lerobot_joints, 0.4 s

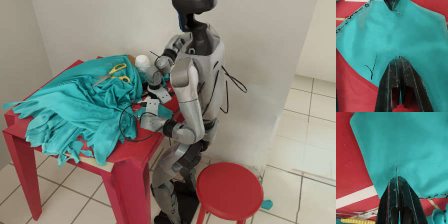R joints -60 -29 87 -11 -29 24 72, 191 -35 20, 0 -2 -100, 45 89 -2, 0. L joints 16 23 -11 -19 20 10 -59, 158 49 10, 25 -73 -63, -95 -31 -2, 0. Camera -277 880 848, 31 -70 -64, -91 -41 0
{"right_j1.pos": -59.8, "right_j2.pos": -29.1, "right_j3.pos": 87.2, "right_j4.pos": -11.3, "right_j5.pos": -29.4, "right_j6.pos": 24.1, "right_j7.pos": 72.1, "right_grip.pos": 0, "left_j1.pos": 15.9, "left_j2.pos": 22.5, "left_j3.pos": -10.8, "left_j4.pos": -18.6, "left_j5.pos": 19.7, "left_j6.pos": 10.5, "left_j7.pos": -58.8, "left_grip.pos": 0}

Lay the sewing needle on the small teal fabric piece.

{"right_j1.pos": -59.6, "right_j2.pos": -28.0, "right_j3.pos": 87.9, "right_j4.pos": -9.2, "right_j5.pos": -30.0, "right_j6.pos": 23.4, "right_j7.pos": 70.7, "right_grip.pos": 0, "left_j1.pos": 15.9, "left_j2.pos": 22.5, "left_j3.pos": -10.8, "left_j4.pos": -18.6, "left_j5.pos": 19.7, "left_j6.pos": 10.5, "left_j7.pos": -58.8, "left_grip.pos": 0}
